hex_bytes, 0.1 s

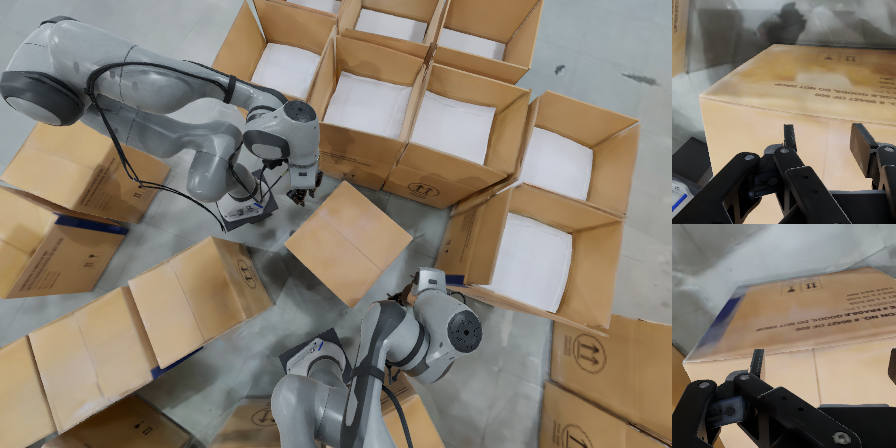R 199 788 -50, -7 98 16, -80 4 -60, 88. L -102 797 238, -6 95 -29, 66 26 71, 44. Camera 1204, 0 98 19, 100 0 0

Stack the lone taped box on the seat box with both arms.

7E97F48167EA8057E8000800800800800800800814
